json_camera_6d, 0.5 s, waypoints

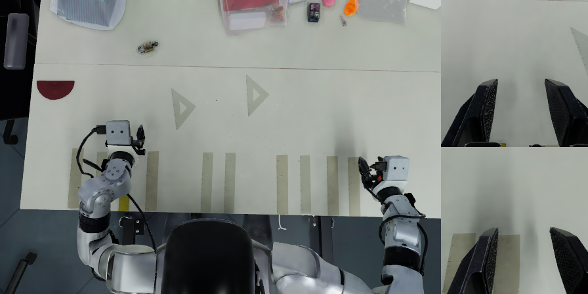R 379 33 805, -2 -66 75, 100 0 3, 44. L -222 -46 798, -1 -68 73, 100 0 2, 42. Camera 857, 2 -14 -99
{"right": {"position": [0.379, 0.033, 0.805], "rotation": [0.022, -0.747, -0.664, 1.000, 0.003, 0.030], "gripper": 0.044}, "left": {"position": [-0.222, -0.046, 0.798], "rotation": [0.011, -0.732, -0.681, 1.000, -0.001, 0.017], "gripper": 0.042}}

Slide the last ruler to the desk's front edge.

{"right": {"position": [0.382, 0.019, 0.800], "rotation": [0.018, -0.726, -0.687, 1.000, -0.003, 0.030], "gripper": 0.045}, "left": {"position": [-0.222, -0.046, 0.798], "rotation": [0.010, -0.732, -0.681, 1.000, -0.002, 0.017], "gripper": 0.042}}
